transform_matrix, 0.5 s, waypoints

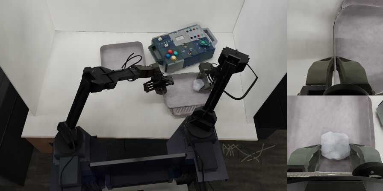R 275 -370 73, -3 57 -82, 100 4 -1, 55. L 252 -170 71, 0 -32 -95, 1 -95 32, 2. Camera -425 15 1233, 50 -6 -86, -12 -99 0
right matrix: -0.028 0.999 -0.031 0.275 0.818 0.041 0.574 -0.370 0.575 -0.009 -0.818 0.073; gripper: 0.055
left matrix: 1.000 0.005 0.003 0.252 0.006 -0.946 -0.323 -0.170 0.001 0.323 -0.946 0.071; gripper: 0.002

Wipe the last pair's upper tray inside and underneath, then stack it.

right matrix: -0.026 0.999 -0.037 0.274 0.819 0.042 0.573 -0.369 0.574 -0.015 -0.819 0.072; gripper: 0.030
left matrix: 1.000 0.012 -0.006 0.251 0.010 -0.952 -0.307 -0.169 -0.010 0.307 -0.952 0.067; gripper: 0.000
